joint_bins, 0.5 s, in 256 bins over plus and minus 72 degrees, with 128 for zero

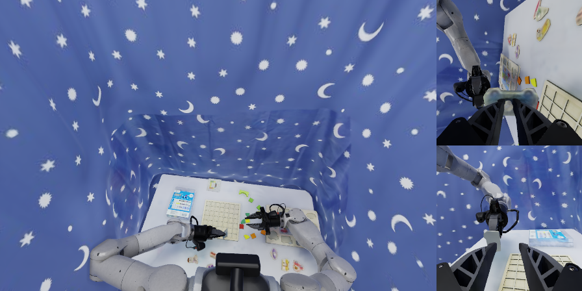R joints -60 -37 35 -76 64 -21 80, 337 -99 158, -14 99 4, 99 14 -9, 32. L joints 29 -19 14 -114 47 -26 18, 282 34 131, 9 -94 -34, -7 33 -94, 10. Camera -58 62 1242, 64 2 -77, 5 -100 2

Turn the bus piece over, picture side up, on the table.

132 128 128 135 128 130 134 79 113 118 122 109 109 134 46 10
